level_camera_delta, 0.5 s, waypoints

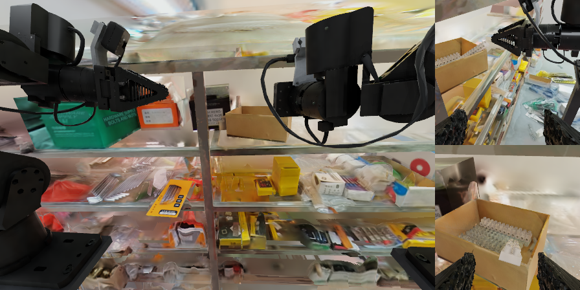R 163 54 425, 2 10 100, 100 -1 -2, 49. L -108 22 339, 96 15 23, 24 -1 -97, 60. Camera 190, -2 36 93, 100 4 0

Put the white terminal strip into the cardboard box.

done
